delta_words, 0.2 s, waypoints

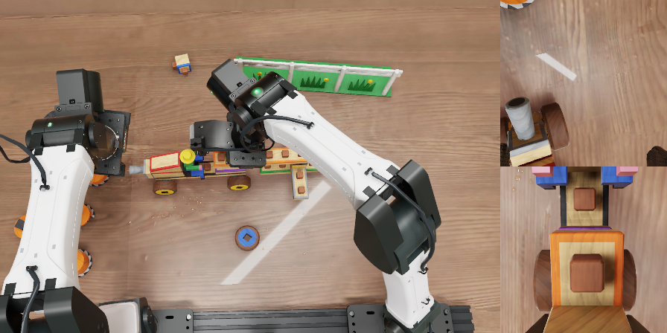R -29 782 299, -25 97 0, -7 -1 100, 31. L -251 738 305, -5 93 36, 11 -35 93, 66. Camera 903, 0 94 33, 100 0 0

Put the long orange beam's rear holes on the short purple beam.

R right 2 down 16 tipnear 1 tipright 1 close 31 L up 1 tipaway 0 close 1
